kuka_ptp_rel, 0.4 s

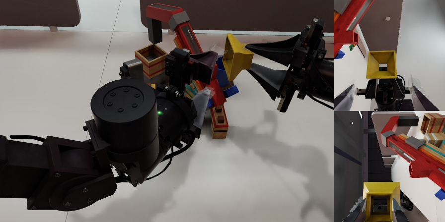R joints 13 67 32 35 -46 89, 309 -107 249, 52 86 -2, -3 -1 -100, 31. L joints -65 77 37 42 -31 -86, 250 -28 256, 82 -57 -1, 0 -1 100, 71. Camera -74 40 533, 68 -2 -74, 0 -100 2

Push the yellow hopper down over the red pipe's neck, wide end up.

R: PTP_REL {A1 -0.08, A2 0.03, A3 -0.08, A4 -0.01, A5 -0.09, A6 -0.18}
R: GRIP(0.0)
L: GRIP(72.4)
